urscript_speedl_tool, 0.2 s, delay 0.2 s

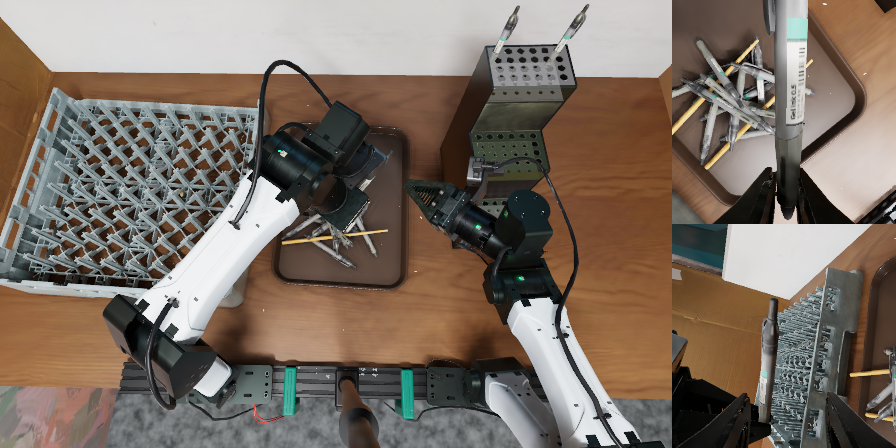R 124 633 287, -76 17 63, 34 93 15, 34. L 10 651 264, 28 95 17, 73 -9 -68, 10. Camera 906, -1 94 34, 100 1 0

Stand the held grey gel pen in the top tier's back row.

speedl(in_tool([0.000, 0.001, -0.009, -0.01, 0.01, -0.02]), a=5) # right
rq_move(164) # right
speedl(in_tool([0.000, 0.000, 0.000, 0.00, 0.00, 0.00]), a=5) # left
rq_move(255) # left
